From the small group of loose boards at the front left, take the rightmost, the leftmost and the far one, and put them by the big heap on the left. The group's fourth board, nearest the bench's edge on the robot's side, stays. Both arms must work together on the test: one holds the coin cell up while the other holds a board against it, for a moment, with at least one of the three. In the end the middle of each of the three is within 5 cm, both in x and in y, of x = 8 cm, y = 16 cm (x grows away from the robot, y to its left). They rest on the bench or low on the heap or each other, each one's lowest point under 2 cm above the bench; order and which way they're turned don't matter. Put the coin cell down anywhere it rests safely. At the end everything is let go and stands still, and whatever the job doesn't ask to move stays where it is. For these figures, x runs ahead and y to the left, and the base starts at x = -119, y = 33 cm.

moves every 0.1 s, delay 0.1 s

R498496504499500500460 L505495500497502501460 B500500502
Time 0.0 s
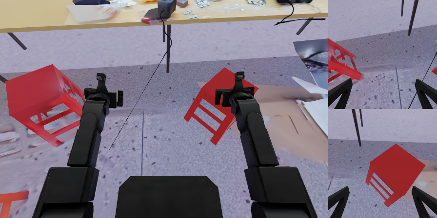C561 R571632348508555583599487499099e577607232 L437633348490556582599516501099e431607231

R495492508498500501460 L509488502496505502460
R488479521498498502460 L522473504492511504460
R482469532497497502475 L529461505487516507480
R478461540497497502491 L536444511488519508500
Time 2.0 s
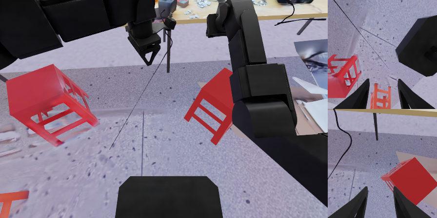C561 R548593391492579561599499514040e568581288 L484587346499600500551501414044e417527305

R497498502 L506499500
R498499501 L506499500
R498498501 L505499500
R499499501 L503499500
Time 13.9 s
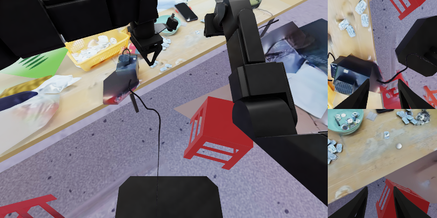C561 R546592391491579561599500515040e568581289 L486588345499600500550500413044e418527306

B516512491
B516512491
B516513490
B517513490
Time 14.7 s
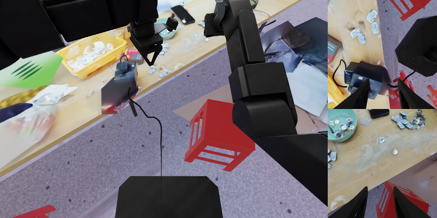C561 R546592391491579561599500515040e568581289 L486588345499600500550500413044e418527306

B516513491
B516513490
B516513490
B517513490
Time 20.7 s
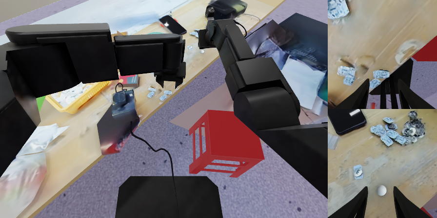C561 R545611399490579561599500515040e568576293 L504613337500600499600500491044e442543310

R501513499 L496511498
R501520498 L494516499500502500500
R501521497 L493516500
R501519496 L493514500
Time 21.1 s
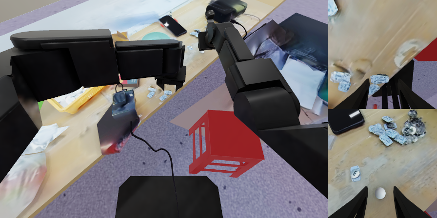C561 R545614399491578562599500515040e568576293 L505617336500600500599499488044e442545309

R501514497 L495509502
R500511497 L494506502
R499508498 L495503502
R499506498 L495504502
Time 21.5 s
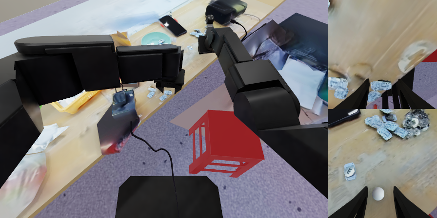C561 R546618399491578562599500514040e568576293 L504620336500600499599500488044e442547309

R500505498 L495504502
R499503499 L495504502
R499503499 L495504502
R499503499 L495504502
R500502499 L495504502
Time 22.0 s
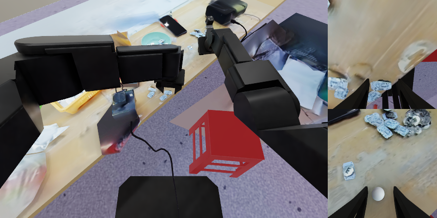C561 R546619399491578561599500514040e568576293 L504620336500600499599500488044e442547309

R500502499 L495504502
R500502499 L495504502
R500502499 L495504502
R500502499 L495504502
L495504502
L495504502
R500501499500500500460 L495504502500498501475
R500501499500500500460 L495504502500498501475
R500501499500500500475 L496504500499499500486
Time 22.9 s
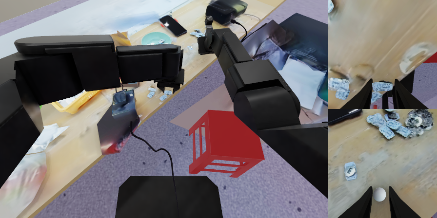C561 R546619399490578561599500515022e568576293 L504620337500600500599500488030e442547309

R500500500500500500483 L497501498499500500494
R500501499500500500483 L497501498499500500494
R500501499500500500483 L497501498499500500494
R500501499 L497501498500500500504
L497501498
R500496499 L498496501
R500492499 L498492505501500500500
R499483497501499501490 L498480516505500500500
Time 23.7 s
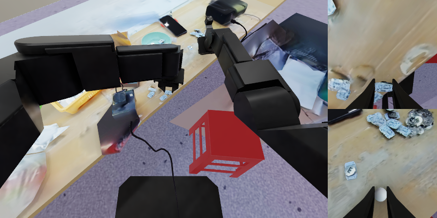C561 R546619398491579561599500515018e568576293 L504620337500600500599500489026e442547309

R496473495503498503490 L498469525508501499500
R493468490509490508490 L500466526513510491500
R492468485515482513490 L502470520517519484500
R503474478516482513490 L495477510515521481500
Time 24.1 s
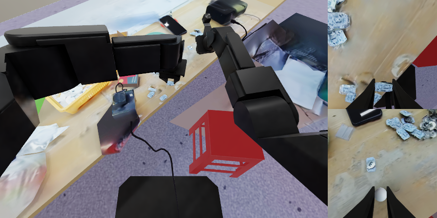C561 R539613393476575562596507528018e570581288 L506612345508599513597495476026e438544309

R504478475515483512490 L494483505513522482500
R497476476515482513490 L498482505513522482500
R493474476515481513490 L498478508514521482500
R496477476514482512490 L496478511514520482500e467506482
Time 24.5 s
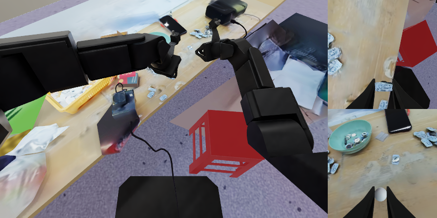C561 R535607382444555562580518557018e579588277 L508606347541588523578479441026e422546304

R498480475514482513490 L494481512514520483500e473507484
R497482475513481513490 L492485515513518482500
R496485475512481512490 L488485519514518483500
R497488476511482512490 L487484523514517484500
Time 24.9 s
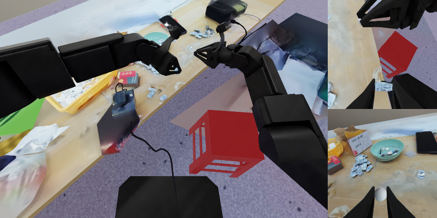C561 R530599370418528550556517581018e586589273 L513599347572567518543476413026e414548299

R494487476512481512490 L488484523514517484500
R492486481512481511490 L491483524514516485500
R491483485511482512490 L498480524514517484500
R490485494509485510490 L504478522513514486500
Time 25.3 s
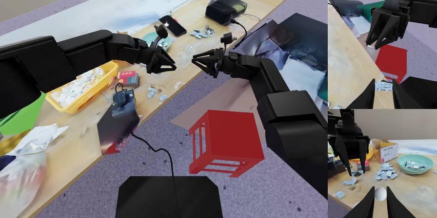C561 R525596358404504526527509596018e589584277 L510596349589545501508488401026e416548300

R490488499508487508490e508463533 L503481523509509488500
R492490502506490504490e508463530 L507487515506505493500
R495497503505493499490 L514489515502499497500
R499498503503497500490 L513489508
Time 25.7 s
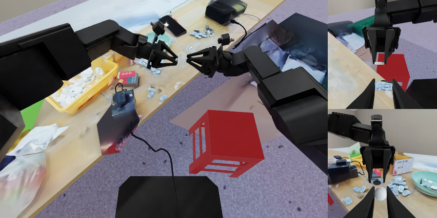C561 R520592355401489509509501600018e590574287 L512594353594533492493497400026e426547305

R500499502501498499490 L509489506
R501494504 L503490506e500500500
R501493505 L501489506
R501492505 L503488506
